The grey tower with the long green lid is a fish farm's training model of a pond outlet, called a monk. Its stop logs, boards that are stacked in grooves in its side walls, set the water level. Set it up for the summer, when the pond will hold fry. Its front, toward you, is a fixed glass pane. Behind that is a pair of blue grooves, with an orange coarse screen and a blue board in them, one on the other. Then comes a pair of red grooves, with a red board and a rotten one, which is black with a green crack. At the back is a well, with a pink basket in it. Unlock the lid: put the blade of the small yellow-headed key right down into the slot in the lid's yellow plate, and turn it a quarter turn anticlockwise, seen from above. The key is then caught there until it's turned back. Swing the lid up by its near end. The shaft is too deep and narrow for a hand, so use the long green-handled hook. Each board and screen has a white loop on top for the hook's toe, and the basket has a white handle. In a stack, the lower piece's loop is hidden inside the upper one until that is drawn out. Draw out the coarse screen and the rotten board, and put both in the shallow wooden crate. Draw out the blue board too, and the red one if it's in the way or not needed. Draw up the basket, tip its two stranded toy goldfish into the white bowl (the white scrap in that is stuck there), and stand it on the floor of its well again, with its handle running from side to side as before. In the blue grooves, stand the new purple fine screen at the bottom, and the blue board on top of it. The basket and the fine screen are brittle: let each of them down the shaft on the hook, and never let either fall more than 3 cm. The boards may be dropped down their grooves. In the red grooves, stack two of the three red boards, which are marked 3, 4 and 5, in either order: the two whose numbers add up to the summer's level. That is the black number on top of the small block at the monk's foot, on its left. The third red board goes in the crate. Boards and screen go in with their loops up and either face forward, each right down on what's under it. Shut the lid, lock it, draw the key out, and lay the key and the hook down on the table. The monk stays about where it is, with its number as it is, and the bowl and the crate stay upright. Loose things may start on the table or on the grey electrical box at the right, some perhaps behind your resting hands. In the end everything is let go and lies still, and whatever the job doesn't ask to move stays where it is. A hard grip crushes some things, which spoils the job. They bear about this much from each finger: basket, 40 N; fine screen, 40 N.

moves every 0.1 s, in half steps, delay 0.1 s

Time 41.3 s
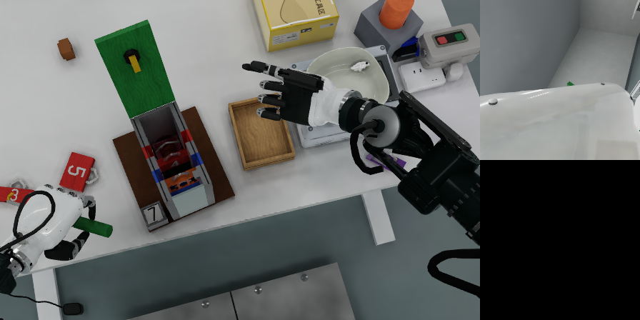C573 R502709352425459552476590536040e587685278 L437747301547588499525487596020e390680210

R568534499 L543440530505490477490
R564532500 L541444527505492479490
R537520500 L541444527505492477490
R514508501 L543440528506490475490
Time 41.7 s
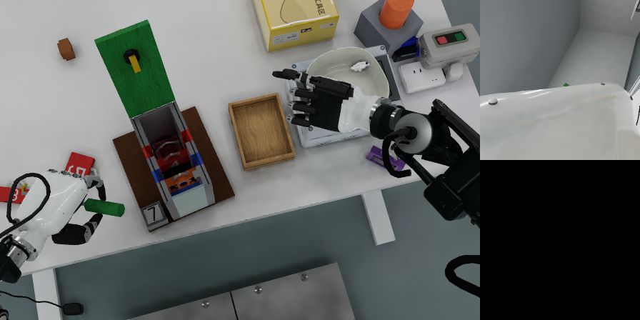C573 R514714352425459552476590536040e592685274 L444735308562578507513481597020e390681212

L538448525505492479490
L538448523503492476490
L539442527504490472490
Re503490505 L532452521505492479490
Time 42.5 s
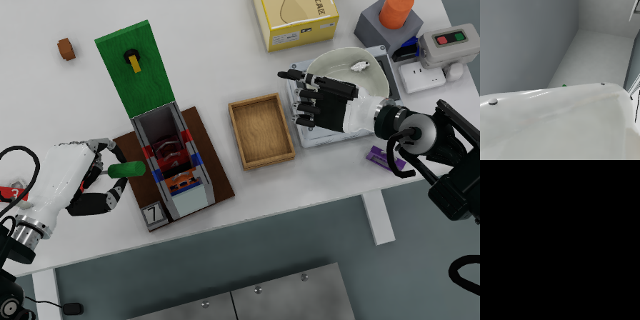C573 R515715352425460553476590536040e593684274 L455716316582554519493478597020e392685215

L526444520501490469490
L528438521502490464490
L527440518502490464490e517530506
L516466510501494478490e514524503
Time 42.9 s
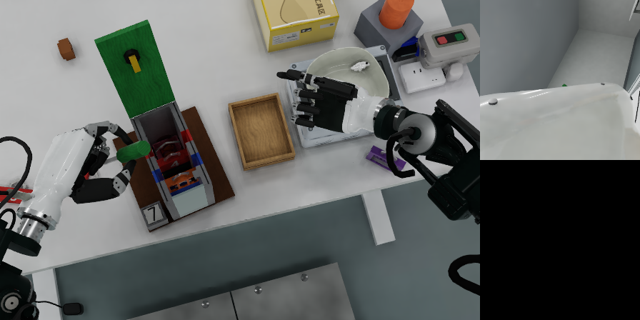C573 R515715352425459552476590536040e593684275 L458706320590536525481480596020e394688216

L515468507501496478490
L512464511500494473490
L512468511501494478490
L511474506498494479490
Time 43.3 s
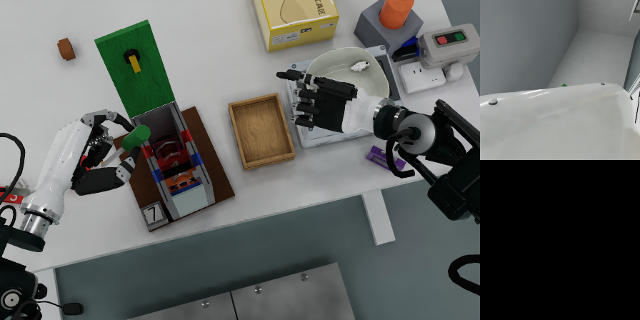C573 R515715352425459552476590536040e593684275 L460699322593521529474484595020e397692217

L509474506499494477490
L507474506500496480490
L507482504501498484490
Re503490505 L503484505502496482490
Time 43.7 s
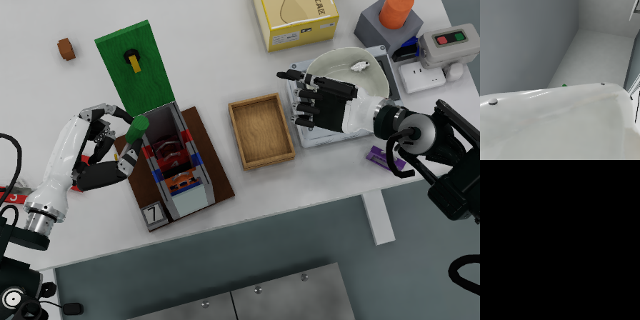C573 R515715352425459552476590536040e593684275 L461695324594508533468489594020e398695217

Re503490505 L501488504499496477490
R502496502 L501488504499496477490
L501490504500496484490
R500504498 L499490504501496478490
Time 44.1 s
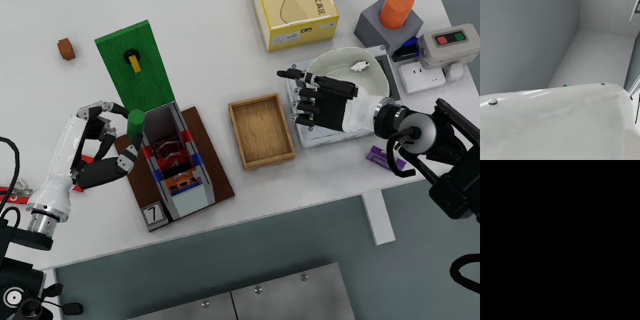C573 R515714352425459552476590536040e593683275 L461693325593496535464495593020e400698217

R500504498 L495490505501496469490
L497496503499496477490
L500498502500498490490
L502496500
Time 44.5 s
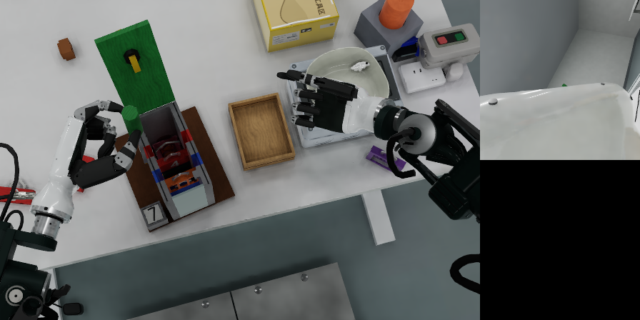C573 R515715352425460552476590536040e593683275 L460693325591482538462501592020e403701216

L500496500
L500496500
L500494500
hold
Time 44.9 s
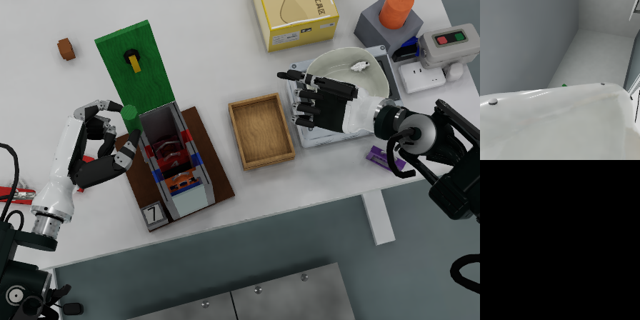C573 R515715352425459552476590536040e593682275 L460692325591481538462501592020e403702216

hold
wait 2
L502506500
L502510500501502496490
L500512500
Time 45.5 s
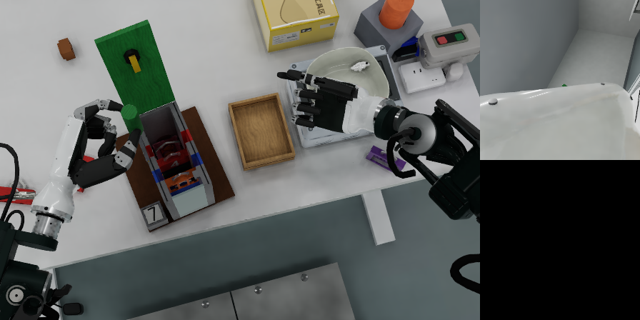C573 R515715352425459552476590536041e593682275 L461692325591480537462500593020e403702216

L500514500
L500514500500500498490
L500512500
L500514498
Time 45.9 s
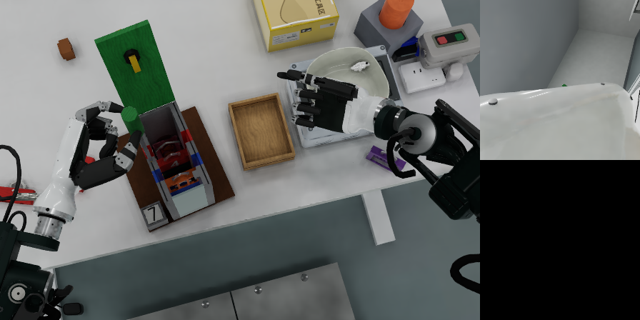C573 R515715352425459552476590536041e593682275 L460694325590478537462501593020e404703215

L502516498
L502514500
L502512500
L500510500
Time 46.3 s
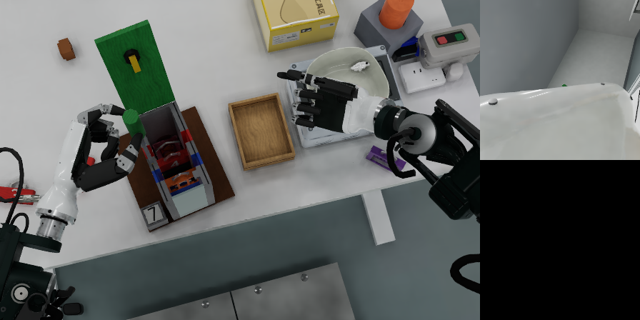C573 R515715352425459552476590536041e593682275 L460696325590478537462501593020e405704215

L500512500
L500512500
L502512498
L502512498
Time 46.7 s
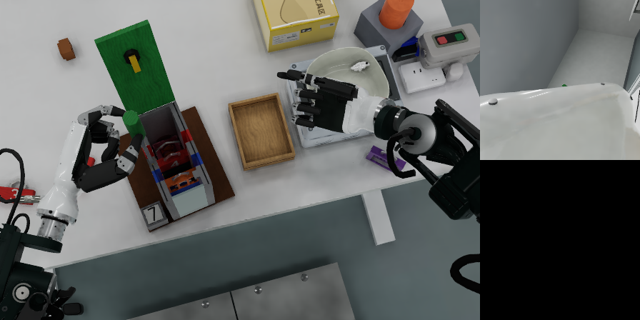C573 R515715352425459552476590536041e593682275 L460697325590478537462501593020e405704214

L502512500
L500512500
L500516500
L500500500500500500490
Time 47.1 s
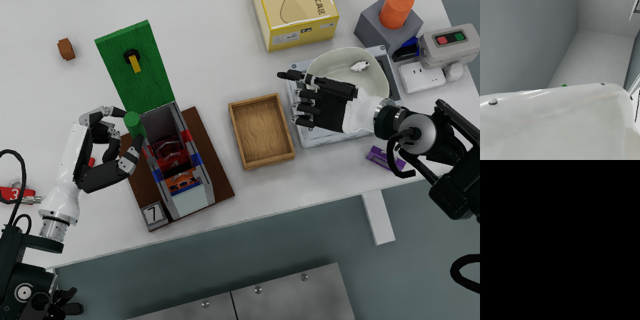C573 R515715352425459552476590536041e593682275 L461698325590477536463500593020e405704214

hold
hold
hold
hold
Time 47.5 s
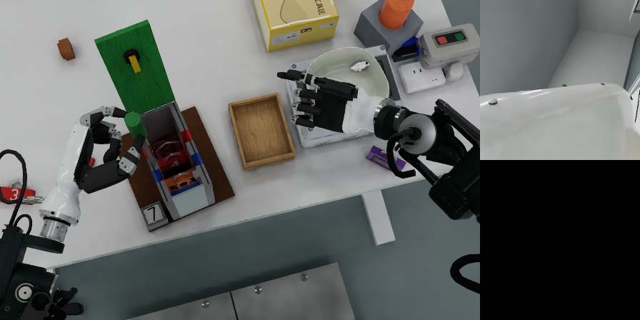C573 R515715352425459552476590536041e593683275 L461698325590477536463500593020e406705214

R488502489515496497500 L512484492
R476506480530490492500 L526468485
R471510473532486493500 L547466471
R471510475528488494500 L559478466
R480510481519492496500 L552490470
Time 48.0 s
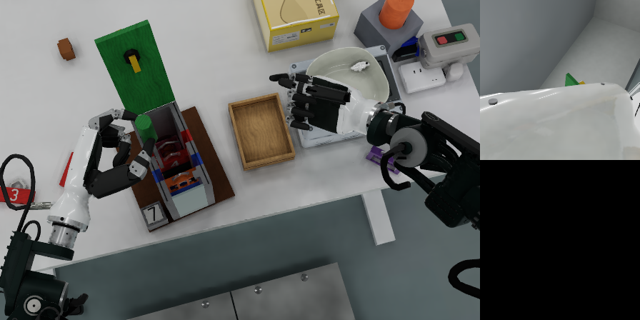C573 R511715349420454539478582552041e592684275 L467693322590478537462500592020e406705214

R476508478524490495500 L533524481498502500490
R473510476530488492500 L521556488
R472510478528488492500 L511576494
R476510480526490493500 L504576499
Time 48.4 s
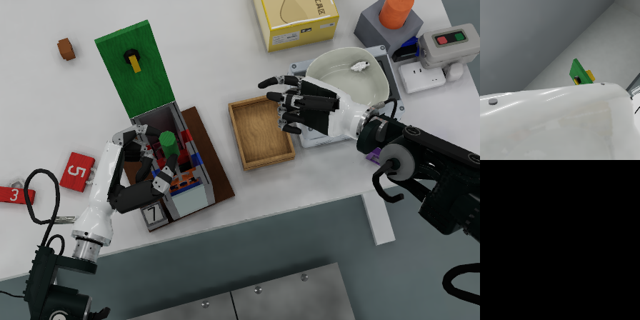C573 R507717345415452523477572566041e591686275 L473699318590478536463500593020e408707213

R479508483522492495500 L500568498
R476508480526490493500 L502550498
R471508475532488493500 L502536498
R467508474534488493500 L504518499
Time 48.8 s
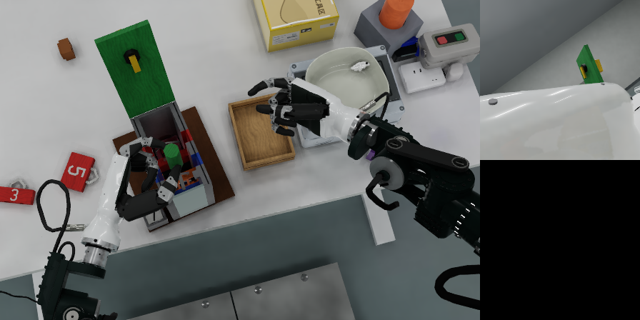C573 R503718341412454507476558578041e589687275 L473710318590478537462501593020e411710210

R467508474535486491500 L504508499
R468508477533486491500 L501500506
R468506477534488493500 L495500515
R466506476534488493500 L493498521
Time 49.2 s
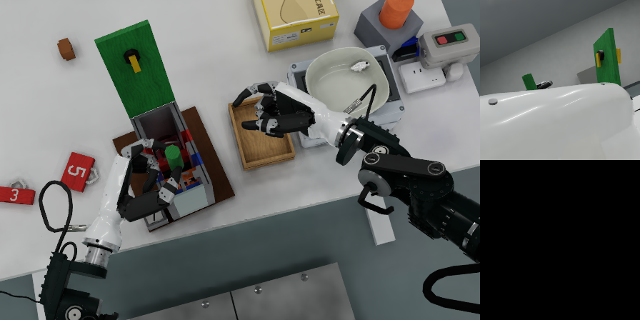C573 R497720336409460488471538588041e585689276 L473713319590478537463501593020e412711211

R467506474535486491500 L491496525
R468504477535486491500 L495486515
R468504479535488491500 L499476506
R468506479532488493496 L502450500
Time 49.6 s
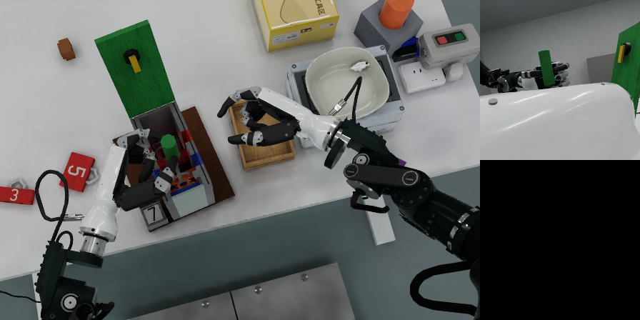C573 R491722331409474469464515592041e580690278 L472711322590478537463502593020e411710214

R470504479530488494500 L498430502
R477502485522492495500 L500436500
R488500491511496498500e495514493 L500438500
R495500497e498516489 L498432502
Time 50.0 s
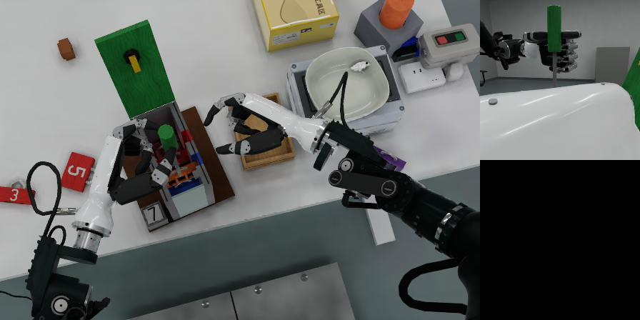C573 R487722328410483459459500591041e577690279 L472700322590478537463503593020e409707215

R499508496 L498434502
R499504496 L500440500
L500442500
L500444500
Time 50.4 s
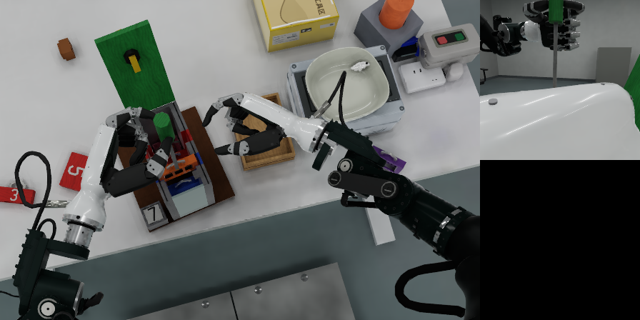C573 R487723328410483459459501591041e577692278 L472689322590478537463502593020e407704218

L498456502e497492512
L498464502
Re500514490 L500470500
Re501514488 L502476498
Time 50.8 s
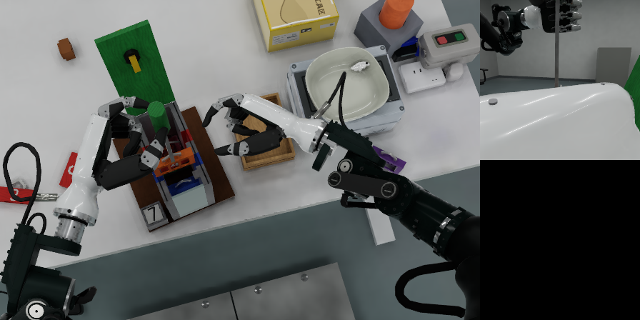C573 R487723328410483460459501591041e577692277 L471682322590478537463502593020e406702220

R499506496 L500480500
L500482500
R500496502 L500484500
L498484502e486480507
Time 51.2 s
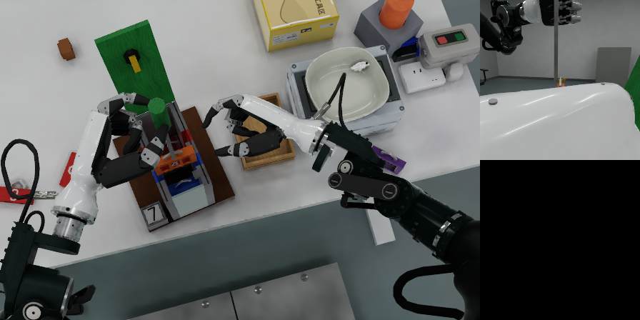C573 R487723328410483460459501591041e577693276 L472678322590478537463502593020e405701222

L498484502e484478509
L500486500
L500492500
Re500510492
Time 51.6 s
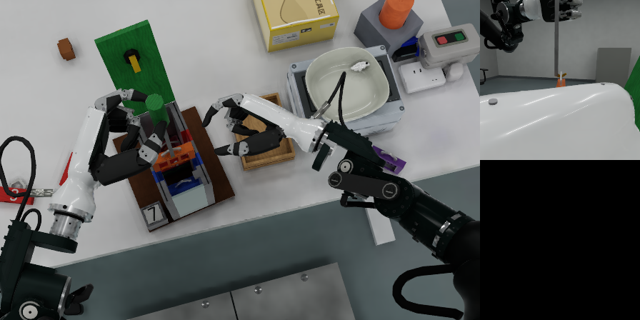C573 R487723328410483459459501591041e577694276 L471676322590478537463501593020e404699223

Re500510492
R500504498
hold
hold
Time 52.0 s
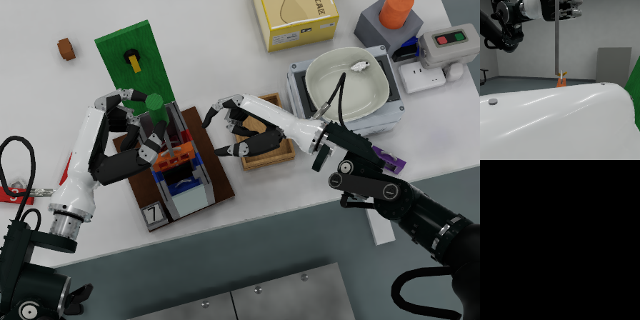C573 R487723328410483460459502591041e577695275 L471676322590478537463501593020e404698223

hold
hold
hold
hold
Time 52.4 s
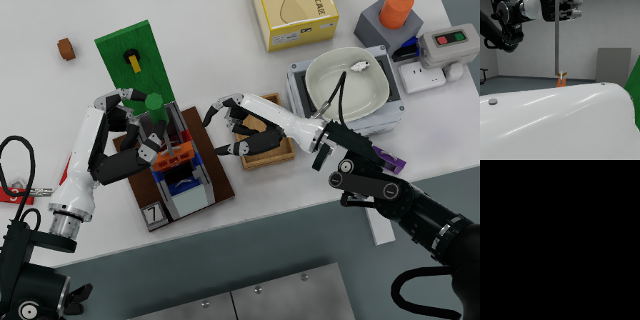C573 R487723328410483459459501591041e577695275 L471676322590478537463501593020e404698223

R485502495498502500500
R472502488498504500500
R469498483
R474498486500502502500
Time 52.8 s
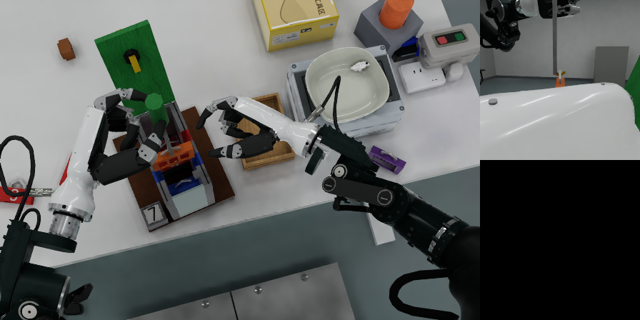C573 R483724327409483461460502592041e576696275 L471676322590478537463501593020e403698223

R481498492
R483498492
R487500493
R487498493
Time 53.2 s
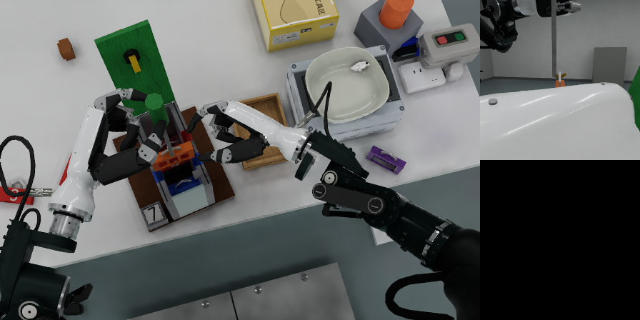C573 R480724325409483462461502592041e575697274 L471676322590478537463501593020e403698223

R489498494
R489500494
R487500493
R491500496
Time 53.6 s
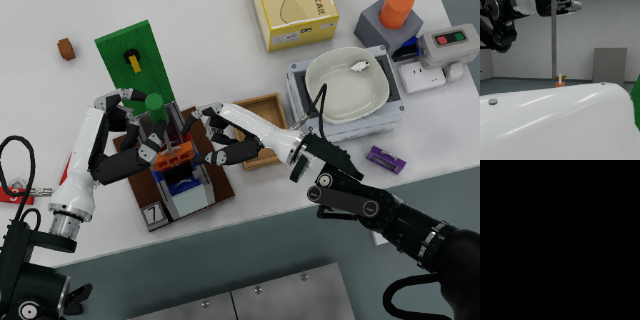C573 R478723324409482462461502592041e574697274 L471676322590478537463501593020e403698223

R495498497502500500461
R498500498502500500461e499508494
R498500498500500500492
R498502498498500500491
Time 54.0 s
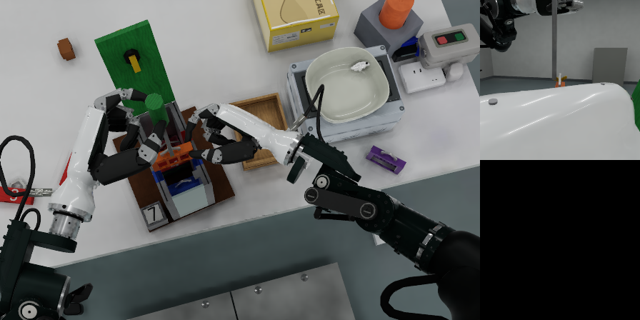C573 R477723324409483462462501592013e573698274 L471676322590478537463501593020e403698223

R498498498500500500491
R500498500
hold
hold
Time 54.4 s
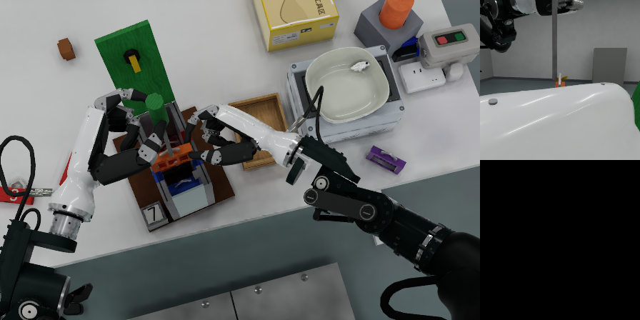C573 R477723324409482462461502592013e573698274 L471676322590478537463501593020e403698223

hold
hold
L500506498
L500514498
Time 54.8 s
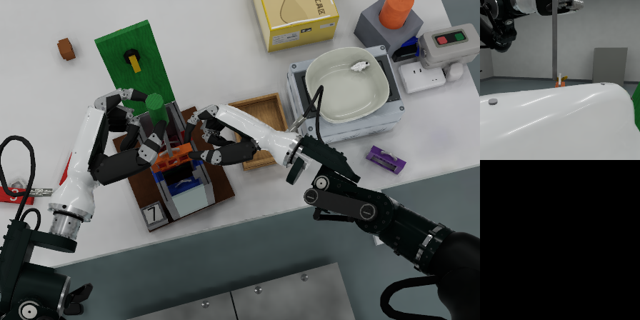C573 R477723324409483462461501592013e573698274 L471676322590478537463501593020e403698223

L502514500
L500510500
L511504478
L520504455
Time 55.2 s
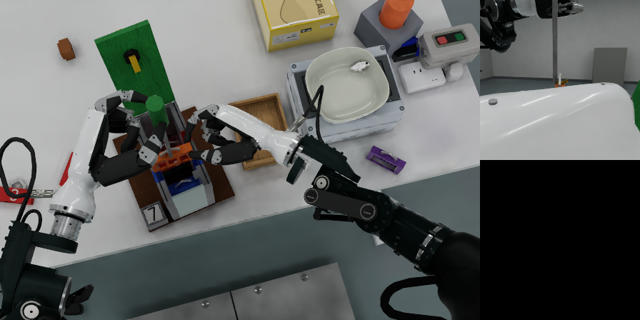C573 R477723324409483462462501592013e574698274 L472677321590478537462500593020e403699222

R510494508509506488491 L516506467
R523488517518512475491 L505506489
R529480519523512470491 L500504500
R530478521525512471491
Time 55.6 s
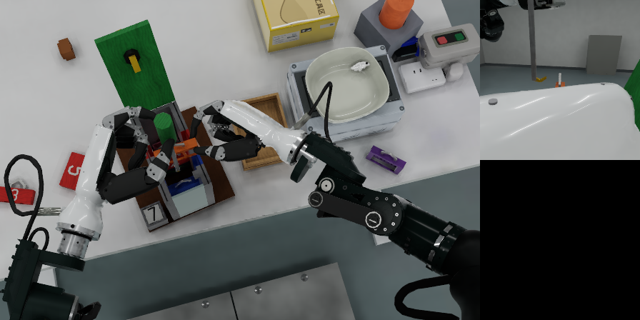C573 R480723326406497467467499594013e578695274 L474677317590478536463501593020e403700220

R528478522525512471491
R528480521523512470491
R525482518522510474491 L492524519
R523488517519508478491 L484546535
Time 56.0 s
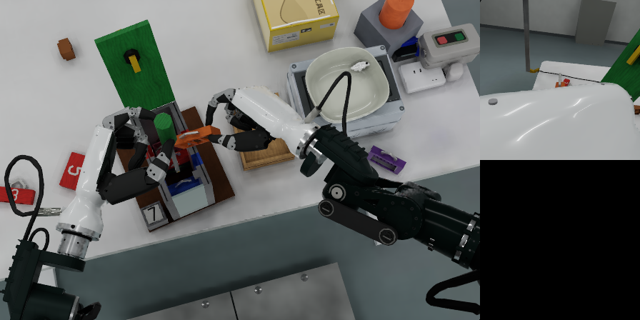C573 R486720330405522477475489596013e584689277 L473678317590478536463500593020e403700220

R515494514514508483491 L484550537
R515498514516508481491 L486550536
R517504514517508477491 L485554540
R515502514514508483491 L486550534
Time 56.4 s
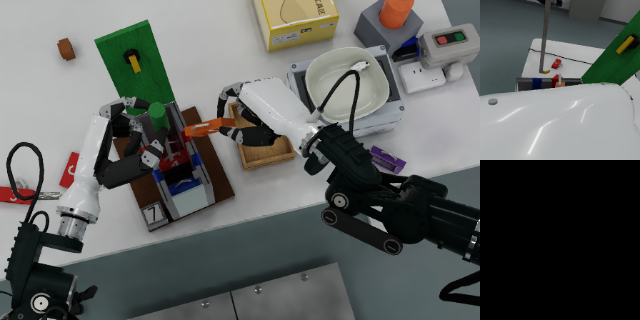C573 R490720334409539487479482596013e586685278 L470688325591478536463500593020e406702220

R513508513516508483491 L494554517
R516518512517508479491 L501566504
R512516511514506483491 L502566500
R510516510514506485491 L502564500
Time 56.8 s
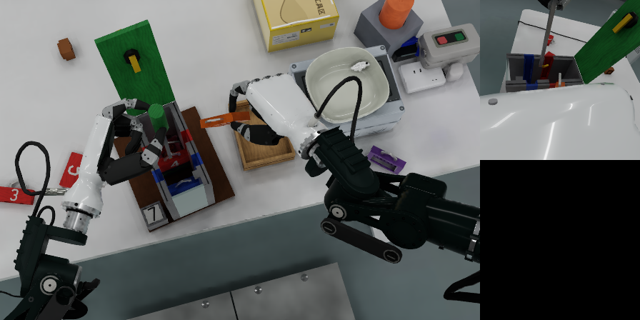C573 R494723337415552498482474595013e586683279 L468699328590478537463500593020e409705219

R512524511514508483491 L502568500
R512530511514508481491 L504578501
R515542514517508477491 L502560500
R519556516520510474491 L502542500
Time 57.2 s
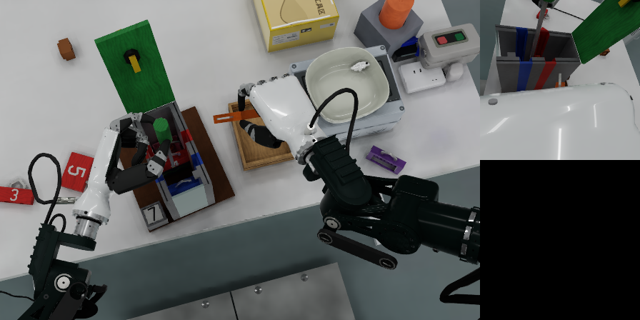C573 R498729340424564510483466593013e584684280 L468713328590478537462500593020e412709218

R508536508512506484491 L502520500
R505540505510506484491 L504508499
R515554514517510477491e471542483 L504500499
R508544508512506484491e478544479
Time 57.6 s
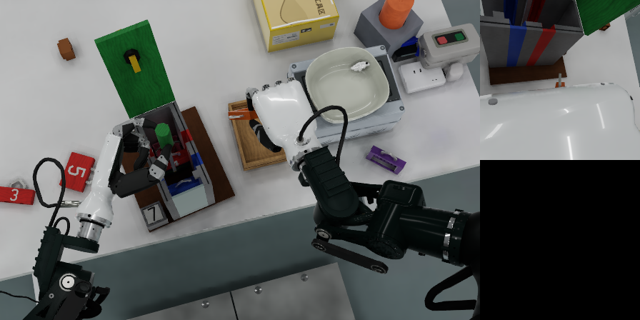C573 R502738344435573523483457589013e579687280 L468717328590478537462501593020e414710218

R510556500510508484491 L500498508
R516562510515510477491 L497498516
R507550504510506484491 L495496513
R502548502508504490491e465542472 L495494515
